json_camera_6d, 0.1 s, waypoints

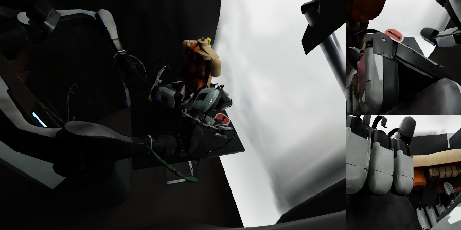R 189 -27 657, 34 -1 94, -19 98 8, 80, tips 46 133 77, 52 28 83, 28 80 14, 41 79 -2, 54 79 -14. L 62 -109 782, 67 5 74, 56 62 -55, 45, tips 38 -110 76, 38 -39 78, 23 -73 15, 37 -72 0, 52 -72 -12. Camera 630, -2 -65 -76
{"right": {"position": [0.189, -0.027, 0.657], "rotation": [0.921, 0.209, -0.328, -0.192, 0.978, 0.082], "gripper": 0.080, "thumb": [0.046, 0.133, 0.077], "index": [0.052, 0.028, 0.083], "middle": [0.028, 0.080, 0.014], "ring": [0.041, 0.079, -0.002], "little": [0.054, 0.079, -0.014]}, "left": {"position": [0.062, -0.109, 0.782], "rotation": [0.487, -0.786, -0.382, 0.564, 0.616, -0.550], "gripper": 0.045, "thumb": [0.038, -0.110, 0.076], "index": [0.038, -0.039, 0.078], "middle": [0.023, -0.073, 0.015], "ring": [0.037, -0.072, 0.000], "little": [0.052, -0.072, -0.012]}}

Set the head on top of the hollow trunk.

{"right": {"position": [0.189, -0.028, 0.658], "rotation": [0.922, 0.208, -0.328, -0.192, 0.978, 0.082], "gripper": 0.084, "thumb": [0.046, 0.132, 0.077], "index": [0.053, 0.029, 0.083], "middle": [0.028, 0.080, 0.014], "ring": [0.041, 0.079, -0.002], "little": [0.054, 0.079, -0.014]}, "left": {"position": [0.053, -0.104, 0.778], "rotation": [0.491, -0.783, -0.381, 0.560, 0.619, -0.550], "gripper": 0.051, "thumb": [0.038, -0.109, 0.075], "index": [0.038, -0.039, 0.078], "middle": [0.023, -0.073, 0.015], "ring": [0.037, -0.072, 0.000], "little": [0.053, -0.072, -0.012]}}
